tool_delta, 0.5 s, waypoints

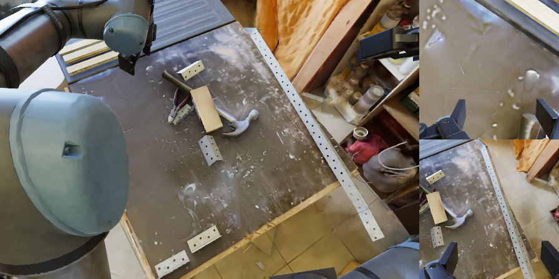R 295 340 319, -6 87 49, 99 1 11, 87. L -164 668 564, -14 99 7, 44 0 90, 76. Camera 779, 5 90 44, 100 -6 0

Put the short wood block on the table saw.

R500500500500500500501 L307516470483512577500
